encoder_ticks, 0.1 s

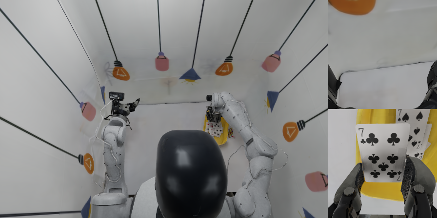R joints -14 -57 16 -60 -14 29 82, 517 -261 102, 1 2 -100, -5 -100 -2, 51. L joints 72 -83 -93 -118 76 -5 -53, 556 246 339, 95 -14 -26, -14 -99 2, 120. Camera 15 35 1258, 45 1 -89, -2 -100 -2
1890,1405,2226,1370,1887,2375,2982,51,2866,1102,988,702,2907,1995,1439,120

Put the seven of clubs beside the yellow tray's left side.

1896,1398,2166,1242,1914,2503,2934,48,2866,1102,988,702,2907,1995,1439,120
